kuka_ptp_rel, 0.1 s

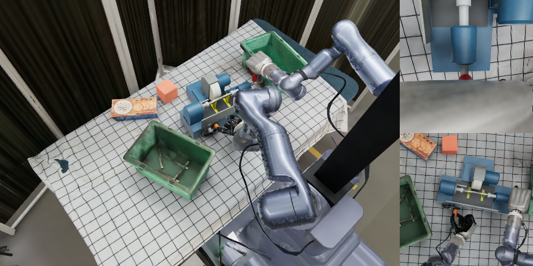R joints 75 -77 22 -102 21 85 -79, 484 -237 158, 8 -1 -100, 98 -18 8, 36, tips -13 92 121, -28 122 144, -27 72 89, -41 85 76, -54 84 63. L joints -123 -97 27 -97 12 43 104, 420 23 84, 75 52 -41, 6 -67 -74, 18, tips 0 100 109, 18 120 135, 22 85 85, 38 88 75, 62 88 84. Camera -26 490 1081, 41 -34 -85, -63 -77 0

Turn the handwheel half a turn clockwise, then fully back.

R: GRIP(42.7)
L: PTP_REL {A1 -0.09, A2 -0.50, A3 -0.08, A4 0.67, A5 -0.32, A6 -0.28, A7 0.01}
L: GRIP(0.0)
